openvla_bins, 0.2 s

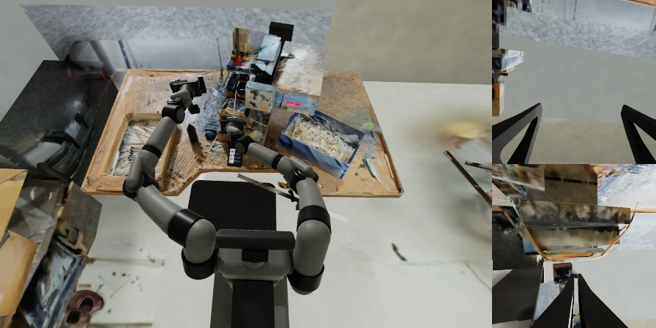R -61 -214 1226, 2 -57 82, -100 -2 1, 4. L -235 -353 1081, -3 -70 71, -99 13 8, 89. Camera 1192, -1 -52 -86

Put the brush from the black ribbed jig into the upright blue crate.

127 147 114 128 128 128 0 128 128 128 128 128 128 255
